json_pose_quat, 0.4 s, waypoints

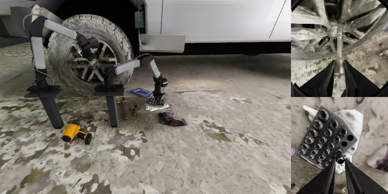R 253 -622 74, 6 -4 -100, -89 -45 -4, 21. L 315 -16 475, 70 21 -68, -21 -85 -48, 22. Camera -878 -454 789, 86 -4 -51, -4 -100 0
{"right": {"position": [0.253, -0.622, 0.074], "rotation": [0.000, -0.850, 0.525, -0.035], "gripper": 0.021}, "left": {"position": [0.315, -0.016, 0.475], "rotation": [0.192, -0.895, 0.195, -0.352], "gripper": 0.022}}

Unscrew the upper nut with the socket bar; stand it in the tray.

{"right": {"position": [0.253, -0.644, 0.077], "rotation": [-0.030, -0.851, 0.521, -0.059], "gripper": 0.000}, "left": {"position": [0.328, -0.011, 0.486], "rotation": [0.234, -0.878, 0.181, -0.376], "gripper": 0.000}}
